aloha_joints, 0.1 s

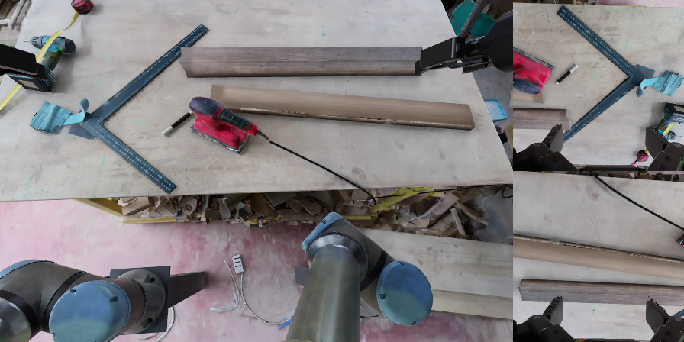R joints 46 -127 110 -94 -70 -41, 375 -353 422, 48 2 -88, -2 100 1, 88. L joints 73 -126 111 -104 -83 -15, 379 361 431, 49 -1 -87, 0 100 -1, 87. Camera 70 -2 758, 35 -4 -94, -6 -100 2
[1.272, -2.196, 1.941, -1.820, -1.445, -0.257, 1.00, 0.799, -2.215, 1.928, -1.649, -1.217, -0.714, 1.00]

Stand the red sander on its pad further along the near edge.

[1.272, -2.196, 1.941, -1.820, -1.445, -0.257, 1.00, 0.792, -2.177, 1.916, -1.664, -1.227, -0.743, 1.00]
